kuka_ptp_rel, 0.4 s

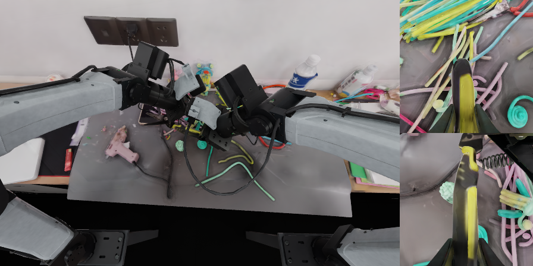R joints 40 97 67 -28 -20 -28, 282 3 114, 16 58 -80, 96 -28 0, 21. L joints -27 106 73 -22 28 32, 376 33 111, 24 -65 -72, -93 -37 2, 16. Camera 59 4 557, 46 1 -89, 2 -100 -1

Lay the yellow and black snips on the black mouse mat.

R: PTP_REL {A1 -0.05, A2 0.00, A3 0.06, A4 0.02, A5 -0.22, A6 -0.28}
R: GRIP(42.0)
L: PTP_REL {A1 -0.13, A2 0.34, A3 0.56, A4 -0.66, A5 -0.10, A6 0.12}
L: GRIP(0.0)
